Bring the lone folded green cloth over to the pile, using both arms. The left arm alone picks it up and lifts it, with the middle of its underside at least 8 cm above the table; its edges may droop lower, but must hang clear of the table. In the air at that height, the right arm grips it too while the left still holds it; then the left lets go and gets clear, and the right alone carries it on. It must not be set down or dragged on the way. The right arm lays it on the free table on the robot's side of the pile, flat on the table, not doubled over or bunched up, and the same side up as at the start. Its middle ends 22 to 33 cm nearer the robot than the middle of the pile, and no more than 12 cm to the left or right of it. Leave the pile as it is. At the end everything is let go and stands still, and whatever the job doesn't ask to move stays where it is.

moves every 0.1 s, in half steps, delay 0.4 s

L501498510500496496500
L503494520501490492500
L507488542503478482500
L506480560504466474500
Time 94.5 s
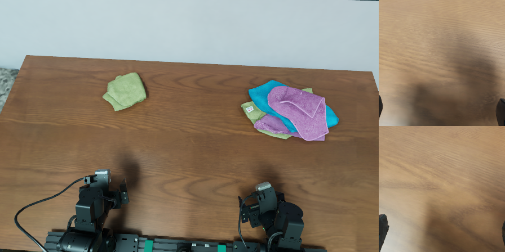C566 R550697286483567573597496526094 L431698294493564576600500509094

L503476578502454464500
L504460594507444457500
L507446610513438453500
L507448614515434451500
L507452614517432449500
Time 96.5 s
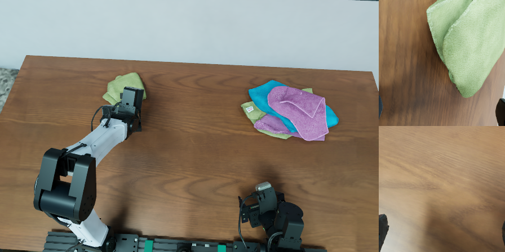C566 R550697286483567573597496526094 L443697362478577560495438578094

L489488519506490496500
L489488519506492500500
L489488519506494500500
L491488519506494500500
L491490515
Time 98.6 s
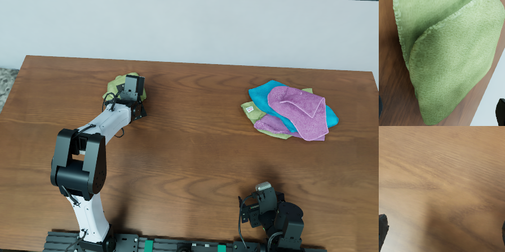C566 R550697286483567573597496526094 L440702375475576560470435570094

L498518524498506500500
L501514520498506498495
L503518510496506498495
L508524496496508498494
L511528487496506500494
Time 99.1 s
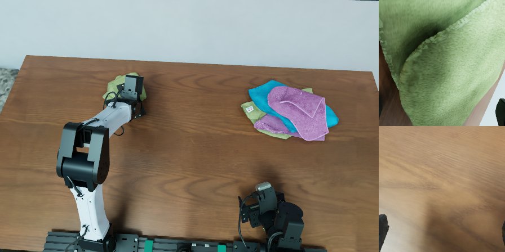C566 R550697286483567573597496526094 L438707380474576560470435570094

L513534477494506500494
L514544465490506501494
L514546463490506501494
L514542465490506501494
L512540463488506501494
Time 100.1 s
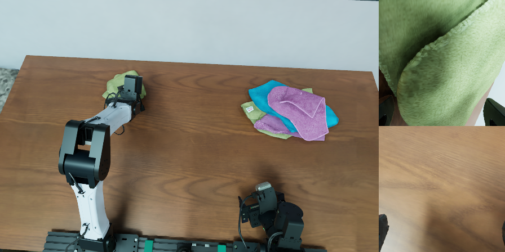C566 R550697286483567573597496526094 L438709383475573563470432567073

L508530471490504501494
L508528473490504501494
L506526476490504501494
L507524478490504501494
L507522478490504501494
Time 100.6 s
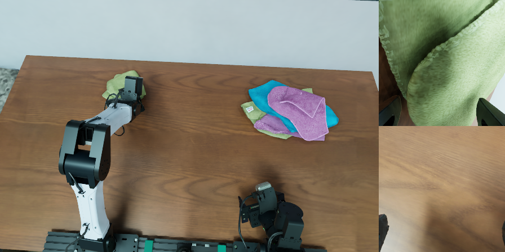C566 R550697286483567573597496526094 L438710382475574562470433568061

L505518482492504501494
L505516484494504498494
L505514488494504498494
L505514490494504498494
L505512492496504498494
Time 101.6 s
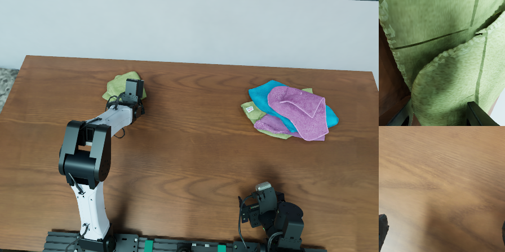C566 R550697286483567573597496526094 L438712380475575561471434569041

L504508496498502500507
L504508496
R496498504502498502500 L502498498
R491496509504494502500 L502490502
R479490517508486505500 L501462508496504498500
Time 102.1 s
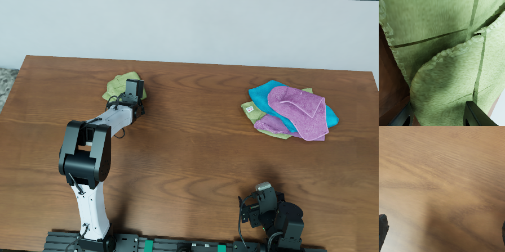C566 R550697286483567573597496526094 L438712379475575561471434569040

R469488524511480509500 L499438516
R456484529513470513500 L504396528500508498500
R446484531515464515500 L508358538506510498500
R440482532515460517500 L518318537512516497500
R438484530515460517500 L524284537518520497500
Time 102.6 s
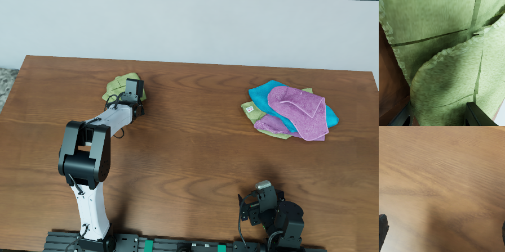C566 R549695288481564575596496528094 L438712377475578557472438573040

R438484528515458517500 L539274514518526495500
R436484526515458517500 L550282493516532495500
R435484524513456517500 L566316460506538496500
R435484522513456517500 L583340443500546496500
R437484522513456517500 L589366426496550496500
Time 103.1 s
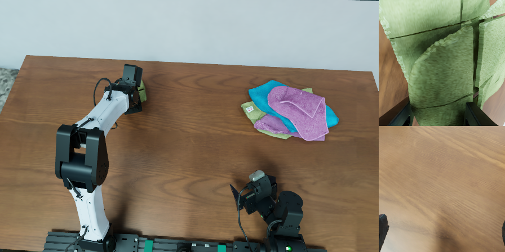C566 R540690297461550577589499546094 L440698372479588543479453586040

R437480522515458517500 L591382422496554494500
R437476524515458517500 L589398418494556492500
R438468528517458517500 L587410418491558491500
R440460534519458519500 L582422427491556491500
R442458536517458519500 L576430437491554491500
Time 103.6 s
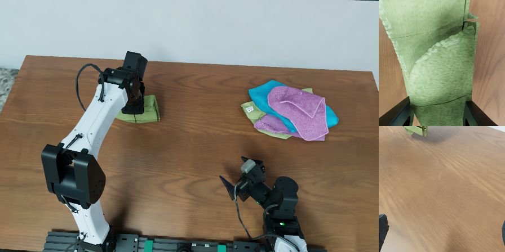C566 R530686304439536570575500566094 L453678354489595528503472596040

R446466530513462517500 L565436456497546488500
R451466525513464515500 L556444470501538488500
R461474517509472513500 L541454487505528490500
R471478512505478510500 L532458500507520490500
R480484505503486508500 L523460513511512491500
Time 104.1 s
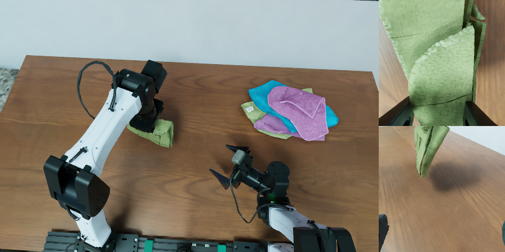C566 R519682311420521557557496582094 L467673332497600506537496593039

R488484505502492506500 L517464521514506493500
R492488503500494504500 L515470523516504493500
R492488504 L513472523514502493500
R494488504 L512472523514502493500
R494488504 L512472523514502493500
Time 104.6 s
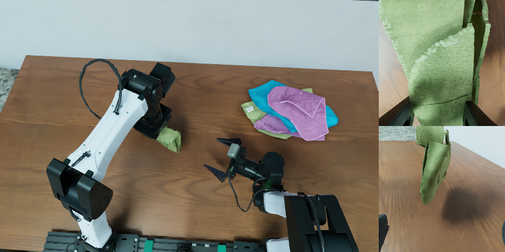C566 R514679314412513547546494589094 L472670326500600499550501587039

R496492504 L509478519512502495500
R496494502 L505486512508500497500
L503490508
L502494506
L500496504
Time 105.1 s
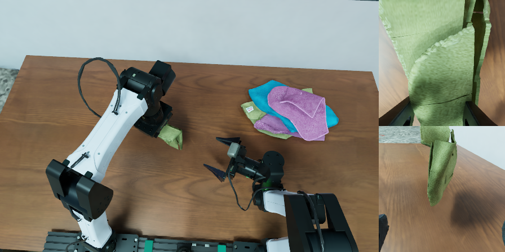C566 R513678314412512545545495589094 L473668327502600502551498586039

L500498502
hold
hold
hold
hold
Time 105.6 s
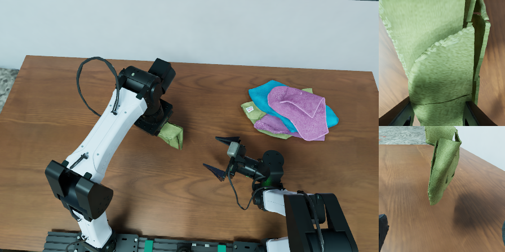C566 R513677314411511544544495590094 L474667328503600504551495586039

hold
hold
hold
hold
hold
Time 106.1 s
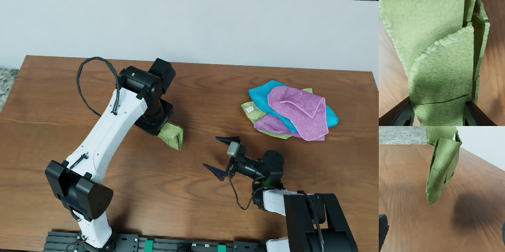C566 R513677314411511544544495590094 L474667328503600504551495586039

hold
hold
hold
hold
hold
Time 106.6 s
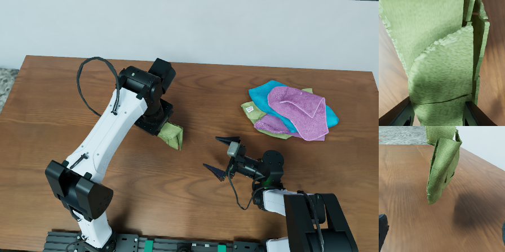C566 R513678314411512544544495590094 L474667328503600504551495586039

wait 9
R484502507498500500500
R469504514494500502500
R438512532486500507500
R417522547479502509500
R409522556477504510500
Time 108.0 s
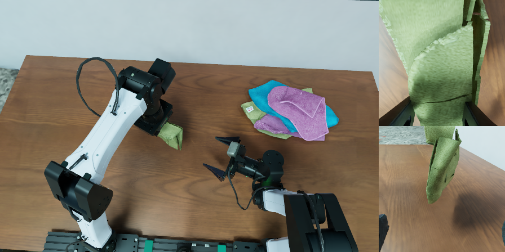C566 R512677314411511544544495590094 L474667328503600504551495586039

R413518558478508507500
R423512555484510505500
R431510552488512503500
R453514545490512501495
R468514538492510501495
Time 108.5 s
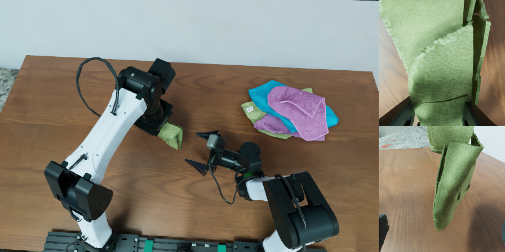C566 R496679320408511537537502593094 L474667328503600504551495586039

R488514531494510500492
R498514524494508500492
R503514518494506498492
R505514514494504498492
R505514512496504500492
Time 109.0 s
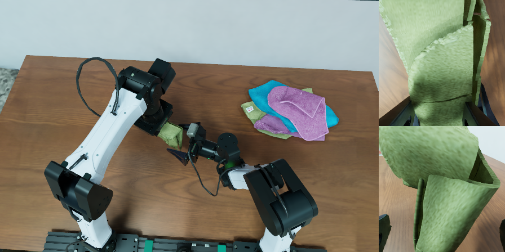C566 R483679328408511538539506592089 L474667328503600504551495586038

R507512510496504500492
R506514508496504500492
R506512508498504500492
R506512508498504500492
R504508506498502500492
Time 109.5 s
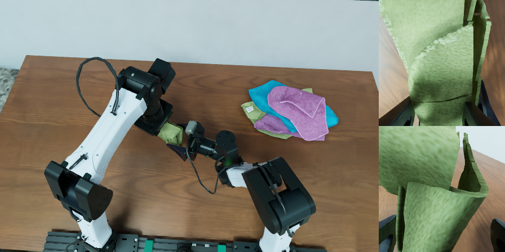C566 R482679329409512539540507591074 L474667328503600504551495586038

R502504504498502500492
R500500502500500500492
R500500502500500500492
R500500502500500500492
R500500500500500500492
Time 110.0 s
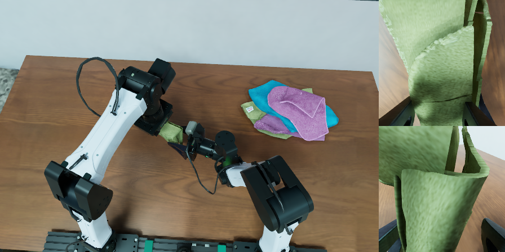C566 R482681330409512540541508591058 L474667328503600504551495586038

R500500500500500500492
R500500500500500500492
R502500500500500500492
R500500500500500500492
R500500500500500500492
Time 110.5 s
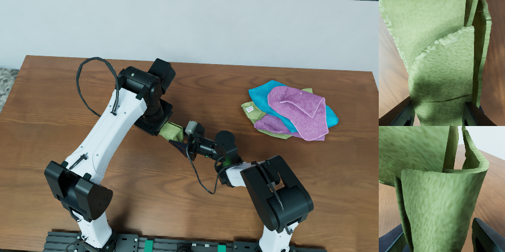C566 R482681330409513540541508591043 L474667328503600504551495586038

R500500500500500500492
R500500500500500500492
R500500500500500500492
R500500500500500500492
R500500500500500500492
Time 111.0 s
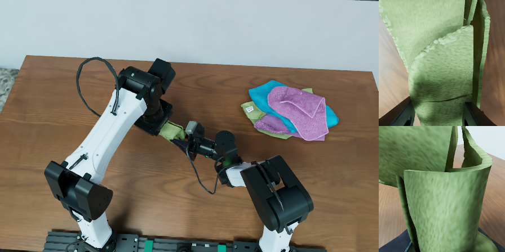C566 R482681330409513540541508591028 L474667328503600504551495586038

R500500500500500500492
R500500500500500500493 L500500500500500500507
R500500500500500500494
R500500500500500500495
R500500500500500500495
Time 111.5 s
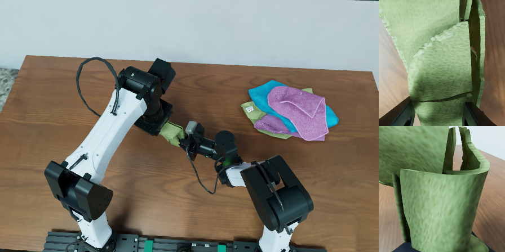C566 R482681330409513540541508591015 L474667328503600504551495586038

R500500500500500500506
hold
hold
hold
hold
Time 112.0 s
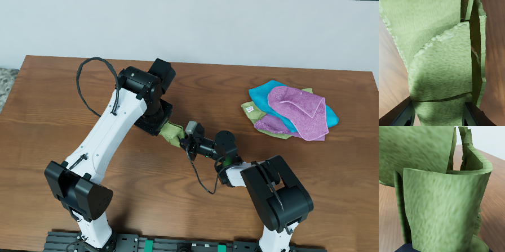C566 R482681330409512540541508591014 L474667328503600504551495586038

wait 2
L503498508500500500514
R500500498 L507498516500500500506
R498500494 L512494529500500500508
R497500492 L519494541
R497500490 L519500545498500502514
R497500488 L519502543498500502510
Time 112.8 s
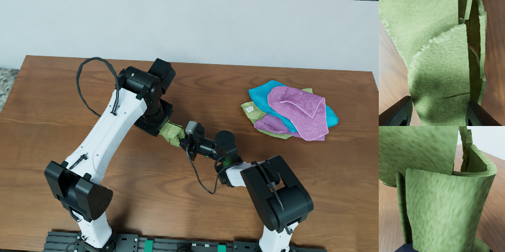C566 R482681330409512540541508591014 L474666328503600505551494586045

R499502488 L512490535506500496516
R499502488 L506478528513500491512
R509496481498502494500 L474454530527496484518
R521490477493506488500 L444430534541492475513
R552468465490514477500 L388414529543484475506
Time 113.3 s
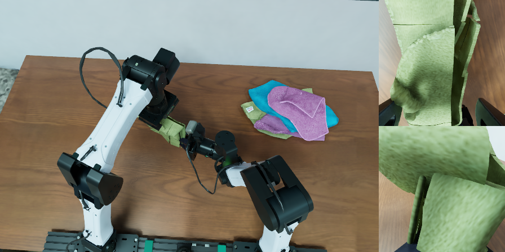C566 R482681330410512541542508590014 L477663334503600506551493586064

R578434461496520468500 L355412527543482477500
R610414459500524462500 L377440522531488482500
R632414466499528456500 L413468516519496487500
R644430469495528454500 L462494508505504492500
R645430479497526456500 L490504503500506494500
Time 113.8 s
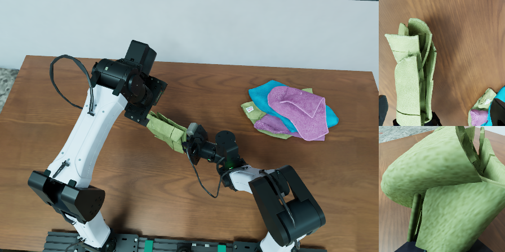C566 R486684326413528541547517587014 L467653342514594531541466584085

R648432489497524460500 L502504500500506496500
R649442486492522462500
R649454486488520465500
R649460486484518467500 L498496502
R650468488482516471500 L496496502
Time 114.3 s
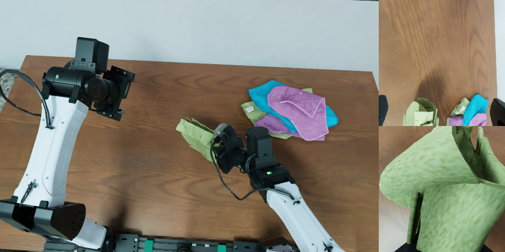C566 R515675318437562547569518570014 L452647344517589543533454582085

R652482488476516473500 L496498502
R651492484472516476500
R651494484471516478500
R653498482471518480500
R653500480469520482500
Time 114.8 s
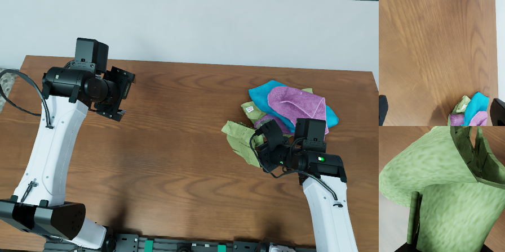C566 R548669314461583540586517548014 L452647344519589542534454582085

R655504476467524482500
R655506474467526482500
R654508470467530484500
R652510466465532486500
R630518466469532486500
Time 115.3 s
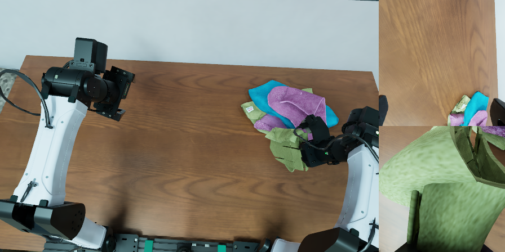C566 R582670312477594524595518525014 L452647345519588543534453582085

R608526469473532486500
R550534475477528483500
R507540482483522479500
R449546487486516471500
R405542490488508463500
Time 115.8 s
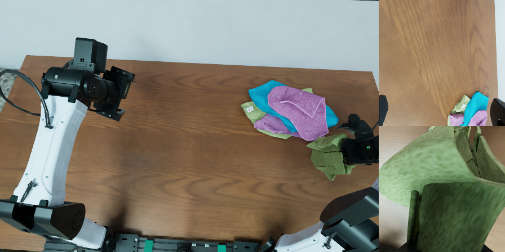C566 R614674308489599506599511499014 L452647345519588543534453582085

R381524492493506448500
R385522487492508438500
R396534475490512433500
R410540470489516427500
R428542465493518426500
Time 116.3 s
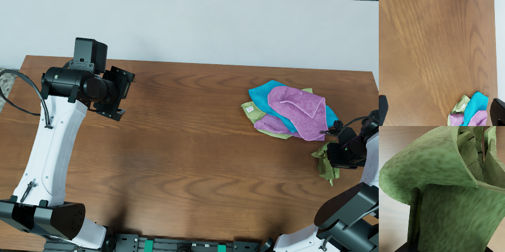C566 R610687307507600497599493490014 L452647345519588543534453581085

R442542464497518426500
R458544463502516434500
R464550462502514442500
R471546458503512452500
R473542458505510460500
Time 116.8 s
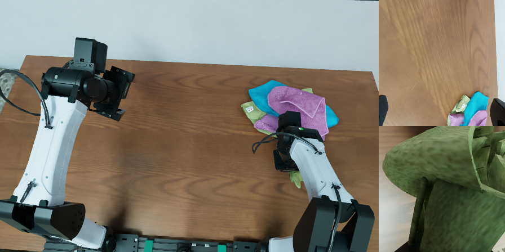C566 R586696306546588490588453496014 L452647345519588543534453581085

R481532459506508468500
R487524459506506472500
R496512462505506478500
R500506464501504482500
R504500474499504488500
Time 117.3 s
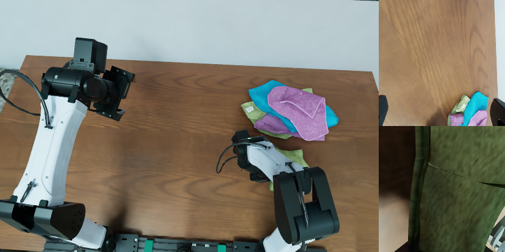C566 R576707300571569487569428495014 L452647345519588543534453581085

R505498478497502492500
R507498482496500494500
R507498482496498494500
R507498482494498494500
R505498482494498494500
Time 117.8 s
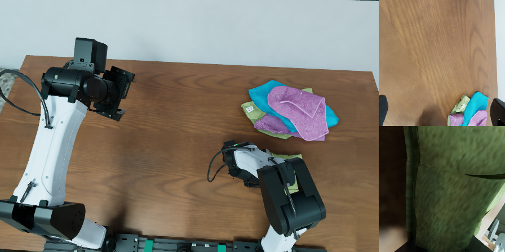C566 R574709296577562487562422490014 L452647345519588543534453581085

R503498488496498496500
R501498492
R502498496
hold
hold
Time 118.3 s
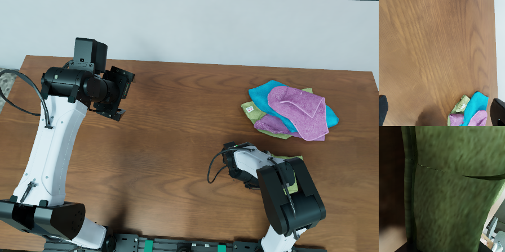C566 R575709295578561486560421491014 L452647345519588543534453581085

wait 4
R498500500500500500519
R498502500500500500519
R490502503500500500533
R484500503500500500523
R462498506500500500522
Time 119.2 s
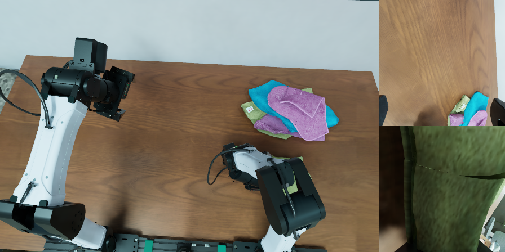C566 R575709294579560486560420492018 L452647345519588543534453581085

R443496514502502502512
R423476521506496506512
R415458521508494507507
R413428522508486507509
R415406523511478509506
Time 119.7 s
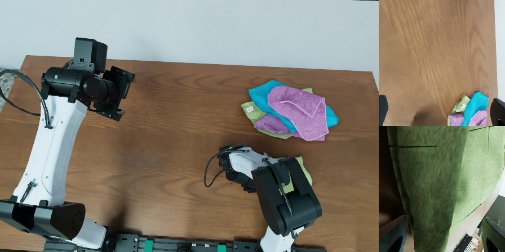C566 R572708293581558486558418496063 L452647345519588543534453581085

R431416520513482511505
R447432519515486513500
R471464512511496511500
R483482509507500510500
R488488507507502510500
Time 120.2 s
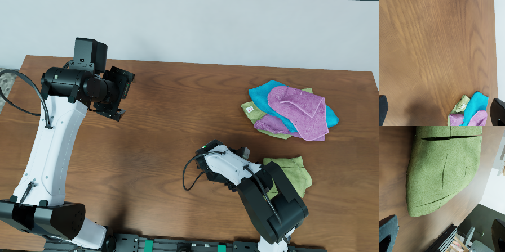C566 R556695296583555497555417507078 L452647345519588543534453581085

R490490507507502510500
R490490507507502510500
R490490507507502510500
R490492507504502508500
R494496502
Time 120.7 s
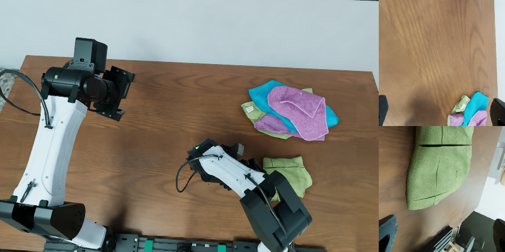C566 R552689297582557502556418508079 L452647345519588543534453581085

hold
hold
hold
hold
hold
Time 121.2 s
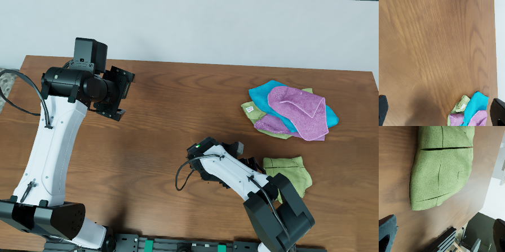C566 R551688298580560503559420505079 L452647345519588543534453581085

hold
hold
hold
hold
hold
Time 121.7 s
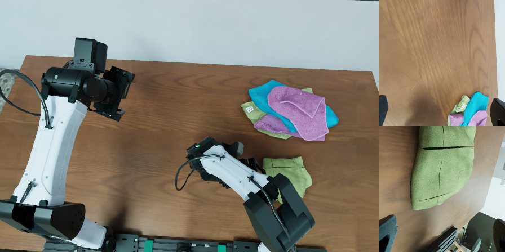C566 R551688298580560503560420505079 L452647345519588543534453581085

hold
hold
hold
hold
hold
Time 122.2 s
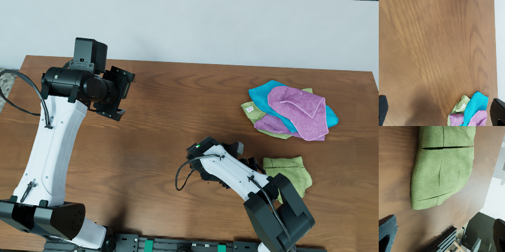C566 R551688298580560503560420505079 L452647345519588543534453581085

done
